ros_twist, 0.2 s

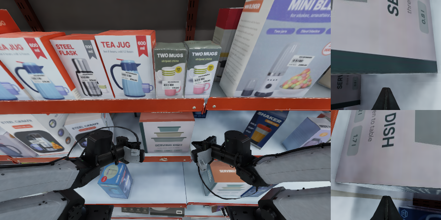R 255 -117 404, 63 67 -39, 43 12 90, 0. L 255 144 406, 69 -56 -45, -56 -2 -83, 0. Camera -76 12 883, 77 1 -64, 1 -100 -1

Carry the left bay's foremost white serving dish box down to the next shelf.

right_twist: {linear: {x: 0.047, y: -0.008, z: 0.054}, angular: {x: 0.19, y: -0.14, z: -0.14}}
right_gripper: {position: 0.000}
left_twist: {linear: {x: 0.053, y: -0.007, z: 0.067}, angular: {x: -0.13, y: -0.27, z: -0.09}}
left_gripper: {position: 0.000}
